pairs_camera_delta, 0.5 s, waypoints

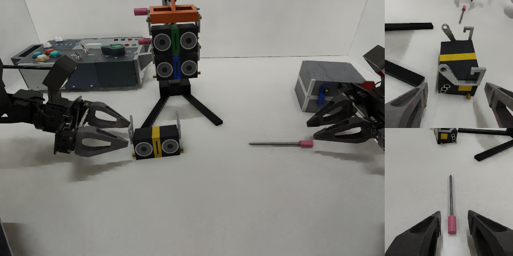R 237 2 441, -89 33 31, 5 -61 79, 31. L -134 10 442, 93 21 29, 16 50 -85, 66. Camera 315, -2 -79 -61

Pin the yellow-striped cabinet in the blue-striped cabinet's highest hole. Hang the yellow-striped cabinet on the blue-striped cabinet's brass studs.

R: position x=-6 y=+25 z=+14 rotation rx=-0.2 ry=+0.0 rz=+0.1 grip=-1 | L: position x=+20 y=+13 z=+6 rotation rx=-0.3 ry=+0.6 rz=+0.3 grip=+1
